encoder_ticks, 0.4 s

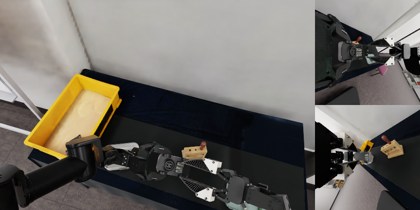R joints -2 -19 11 -83 -164 26 -67, 434 2 239, 17 87 -46, -90 -5 -43, 47. L joints -28 38 -65 -65 4 -24 -26, 452 61 193, 29 -79 -53, -90 -5 -43, 76. Camera 179 20 1058, 51 17 -84, 31 -95 0
2026,1827,2175,1102,181,2340,1289,47,1734,2483,1314,1308,2092,1772,1750,76

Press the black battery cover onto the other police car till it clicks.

2015,1834,2180,1136,188,2366,1301,0,1734,2483,1314,1308,2092,1772,1750,36
